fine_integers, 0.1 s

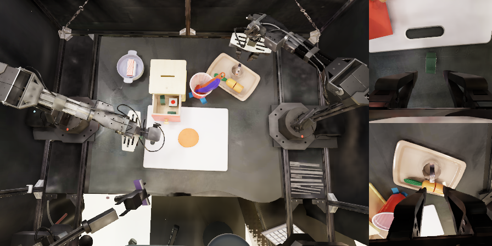R 248 -237 146, -1 1 -100, -24 -97 0, 29. L -65 196 70, 1 0 -100, -99 10 -1, 44. Camera -201 -18 1019, 20 1 -98, 3 -100 -1
24764,-23739,14599,-31118,3862,117,2910,-6498,19580,7009,-21001,23248,-33,4353

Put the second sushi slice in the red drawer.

24754,-23748,14584,-31119,3863,118,2920,-6505,19860,6765,-20955,23179,42,4241
